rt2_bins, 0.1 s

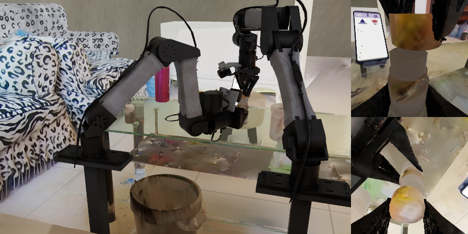R 404 -91 121, 2 1 -100, 93 37 2, 39. L 400 -81 45, 91 -41 -4, -41 -91 -1, 42. Camera -756 -209 412, 90 29 -32, 31 -95 0

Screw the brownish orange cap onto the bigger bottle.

0 128 128 128 128 128 128 255 128 128 128 128 128 128 255
